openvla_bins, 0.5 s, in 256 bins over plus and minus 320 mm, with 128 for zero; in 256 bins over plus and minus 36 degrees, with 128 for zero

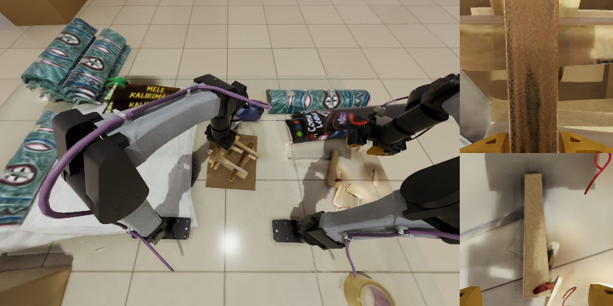R 462 -18 478, 0 40 91, 93 34 -15, 58. L -31 -30 515, -2 42 91, 85 48 -21, 24. Camera 563, 0 -40 -92

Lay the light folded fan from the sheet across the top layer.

130 130 137 137 133 124 160 128 128 128 128 128 128 133
